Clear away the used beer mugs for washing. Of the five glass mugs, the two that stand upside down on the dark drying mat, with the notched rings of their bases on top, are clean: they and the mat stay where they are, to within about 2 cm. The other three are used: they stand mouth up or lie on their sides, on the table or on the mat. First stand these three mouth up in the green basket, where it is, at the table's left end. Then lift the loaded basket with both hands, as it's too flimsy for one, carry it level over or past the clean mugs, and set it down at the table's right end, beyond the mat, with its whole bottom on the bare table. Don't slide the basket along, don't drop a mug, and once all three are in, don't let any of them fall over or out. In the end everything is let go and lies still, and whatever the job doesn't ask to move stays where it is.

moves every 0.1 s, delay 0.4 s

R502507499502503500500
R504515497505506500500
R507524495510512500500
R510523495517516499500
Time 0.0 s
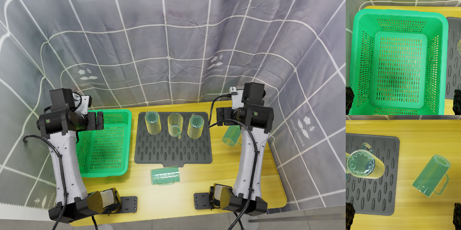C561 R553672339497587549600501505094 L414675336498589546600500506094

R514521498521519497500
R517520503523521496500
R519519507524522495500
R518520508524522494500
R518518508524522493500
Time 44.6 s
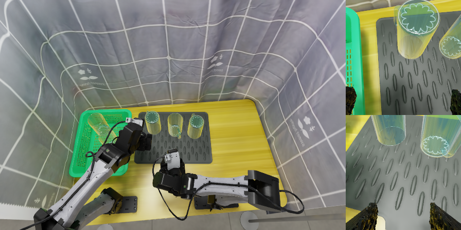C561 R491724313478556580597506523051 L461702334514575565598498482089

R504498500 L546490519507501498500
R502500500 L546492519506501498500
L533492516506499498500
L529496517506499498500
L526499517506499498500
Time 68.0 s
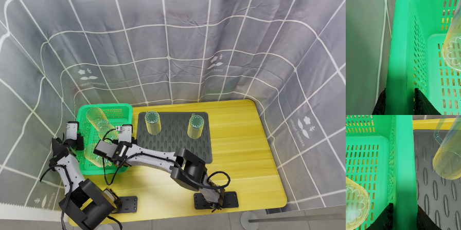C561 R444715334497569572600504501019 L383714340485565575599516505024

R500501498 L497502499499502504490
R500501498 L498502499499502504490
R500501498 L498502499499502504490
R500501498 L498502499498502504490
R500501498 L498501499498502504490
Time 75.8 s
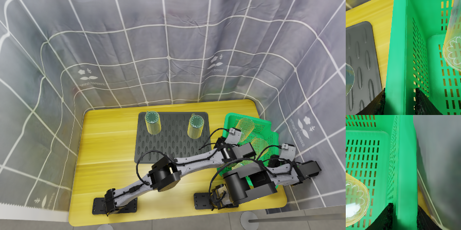C561 R615727314518575563596500473020 L559727339509565575593521471026

R487509514511493504527 L477516501501488504521
R488507513510493504527 L478516500500488504521
R490502512510497507519 L478517499498489503516
R496494512511503510500 L478521499495489502500
R497495510510507512500 L477522500494490502500
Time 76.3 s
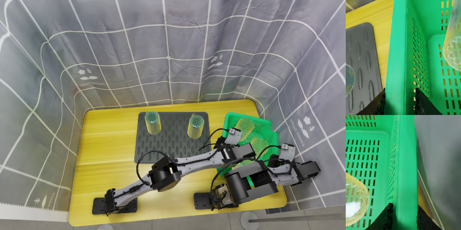C561 R615729314517574565597499476023 L559727339508564577594521472027

R497496509509508513500 L478520499494490502500
R496491508509508514500 L480511498494491501500
R496486507508508514500 L481505498495492501500
R495475506508508514500 L483496498495493501500
R495463505507509514500 L485488498495494501500
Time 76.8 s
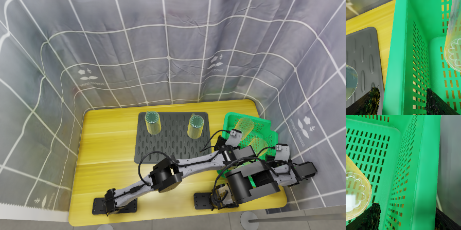C561 R614731316514572567599493487046 L559727339506560580594524475045

R490442502507509513500 L482475499496494500500
R484426498508509512500 L478466498496494500500
R477418493508509512500 L467459497496494501500
R472420490507509513500 L460448497496495500500
R473446492506508516500 L460448498497495498500
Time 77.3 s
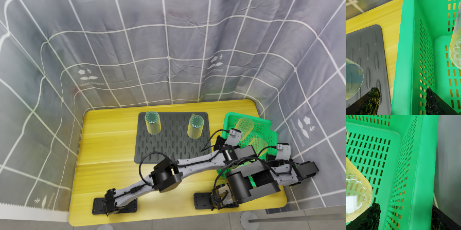C561 R614728316513572568599494488046 L557725339503561579594525477045

R477468494506509517500 L465449498497495496500
R480484497506509517500 L472458498497495496500
R486485498507509515500 L476473496497496498500
R490483499507509513500 L478478496496496499500
R491482500508510512500 L479476496497496497500
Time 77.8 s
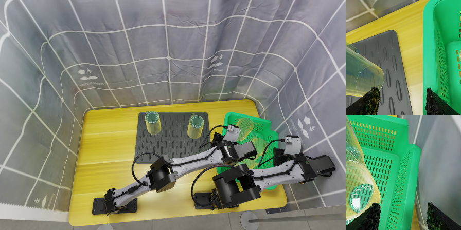C561 R611705315515571569599490489046 L551714339500562579594528478045

R493482501507509511500 L479472497497496496500
R495485502506508509500 L479469497497496496500
R498490502504508508500 L479470497497496496500
R499497501502507507500 L480472497497496495500
R500500500501506506500 L482472497498497494500
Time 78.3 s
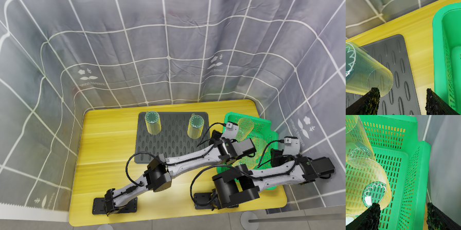C561 R608704314511571570599497488046 L548710339500562579594528478045

R501501500501504504500 L483473497498497494500
R501501500500503502500 L483476497497497495500
L485480498497496495500
L486483498497496496500
L487483497497497496500
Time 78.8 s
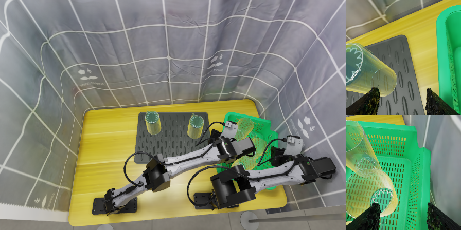C561 R607701314510569572598504483046 L547708339499562579593529479045

R501502500 L491485496498498496500
R500502499 L495490497499498496500
R500502499 L498499498
R500502499 L501508499
R500503500 L501509499
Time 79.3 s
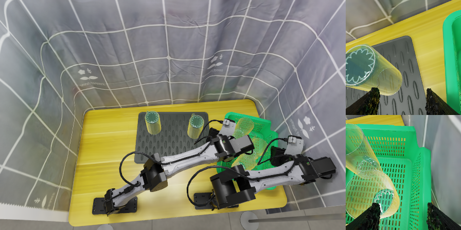C561 R607701314510568572598506480046 L544703339499563578594527480045

R500503499 L502509500
R501503499 L502508500
R501503499 L502508500
R500503499 L502508500
R500502499 L502508500
